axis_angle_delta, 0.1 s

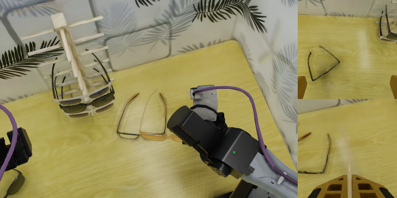R 226 -159 189, 58 -14 -80, -24 -97 0, 1. L 268 280 315, 48 2 -88, 4 -100 -1, 93. Camera 43 26 1056, 29 -10 -95, -32 -95 0

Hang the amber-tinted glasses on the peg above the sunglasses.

right position: -0.5 3.4 2.4; rotation: 0.05 -0.04 1.00 7.4; gripper: 0.0
